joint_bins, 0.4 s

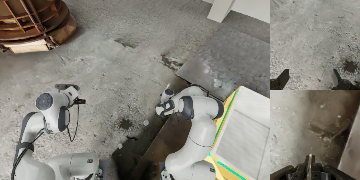R joints -10 34 12 -130 -21 162 38, 519 -259 83, 1 0 -100, -31 -95 0, 7. L joints 5 -65 6 -162 3 126 8, 352 368 535, 51 2 -86, 0 -100 -2, 87. Camera -111 -2 1353, 57 0 -82, 2 -100 2

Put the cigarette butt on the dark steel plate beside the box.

99 121 136 111 110 136 66 0 128 128 128 128 128 128 128 254
